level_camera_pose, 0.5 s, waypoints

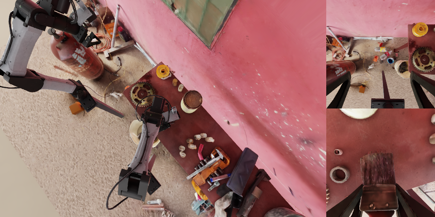R 4 852 85, 26 96 5, 40 -7 -91, 47. L -330 635 468, 36 88 32, 66 0 -76, 98. Camera 946, 0 98 18, 100 0 0
R501713271526596505540493409047 L417659367536588532566500424098

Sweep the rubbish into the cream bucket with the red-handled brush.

R497712274517598502538495408004
